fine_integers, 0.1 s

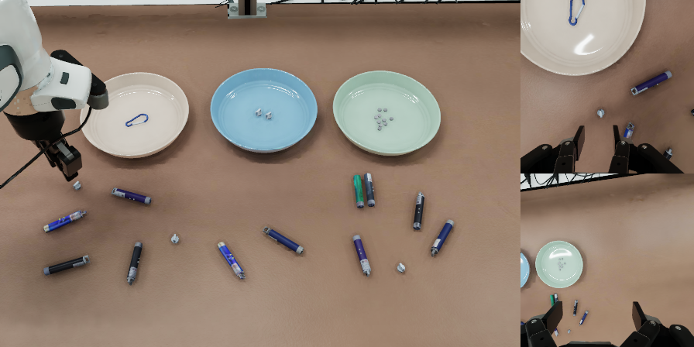R 630 -442 383, 9 0 -100, -15 -99 -1, 88. L 530 309 70, -2 -1 -100, -70 -71 2, 40. Camera -8 -2 854, 55 -1 -83, -1 -100 1
62981,-44170,38330,-31273,2308,-1455,8824,53015,30915,6963,28880,-11889,-151,3967

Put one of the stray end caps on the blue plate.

62981,-44171,38331,-31273,2307,-1455,8823,53021,30591,6127,29049,-12005,-8,4038
